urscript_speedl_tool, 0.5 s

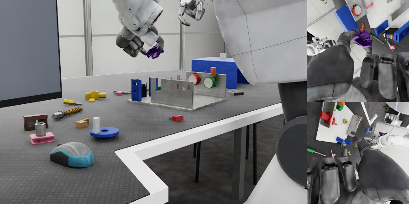R 148 -20 1417, 9 76 -65, 73 -49 -47, 27, tips -51 -79 196, -49 -115 196, -28 -79 94, -8 -80 88, 11 -86 81. L -1 76 1203, 56 65 51, -81 34 47, 46, tips -53 72 192, -53 131 194, -26 85 90, -5 87 85, 13 92 75. Camera 251, 0 20 98, 100 0 0

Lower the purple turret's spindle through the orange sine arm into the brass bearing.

speedl(in_tool([0.000, 0.000, 0.000, 0.00, 0.00, 0.00]), a=5) # right
rq_move(183) # right
set_thumb([0.000, 0.000, 0.000]) # right
set_index([0.000, 0.000, 0.000]) # right
set_middle([0.000, 0.000, 0.000]) # right
set_ring([0.000, 0.000, 0.000]) # right
set_little([0.000, 0.000, 0.000]) # right
speedl(in_tool([-0.084, 0.003, -0.033, 0.15, -0.55, -0.52]), a=5) # left
rq_move(167) # left
set_thumb([0.000, 0.000, 0.000]) # left
set_index([0.000, 0.000, 0.000]) # left
set_middle([0.000, 0.000, 0.000]) # left
set_ring([0.000, 0.000, 0.000]) # left
set_little([0.000, 0.000, 0.000]) # left
